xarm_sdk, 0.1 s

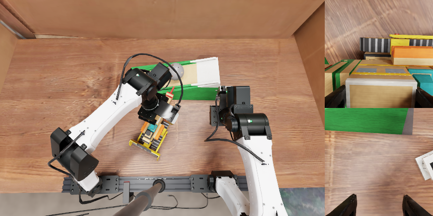R 258 -243 192, 41 1 -91, 3 -100 0, 42. L 261 -16 169, -11 -21 -97, -89 46 0, 63. Camera 53 -33 850, 33 0 -95, -1 -100 0
right.set_servo_cartesian([258.0, -242.5, 191.7, -179.9, -24.5, 1.7])
right.set_gripper_position(404)
left.set_servo_cartesian([261.1, -16.4, 169.0, -180.0, -13.7, -117.3])
left.set_gripper_position(612)

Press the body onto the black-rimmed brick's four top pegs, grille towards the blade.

right.set_servo_cartesian([257.9, -242.5, 191.6, -179.8, -24.5, 1.7])
right.set_gripper_position(405)
left.set_servo_cartesian([258.1, -19.5, 169.1, -180.0, -14.9, -117.3])
left.set_gripper_position(207)
